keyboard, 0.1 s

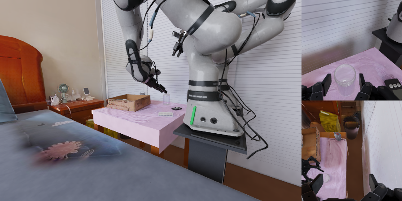R 210 -162 1117, -38 88 29, 59 -1 81, 89. L 106 124 986, 75 57 34, 42 -1 -91, 58. Camera 234, 0 19 98, 100 0 0

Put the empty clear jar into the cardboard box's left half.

L> d5 f13 w2 z20
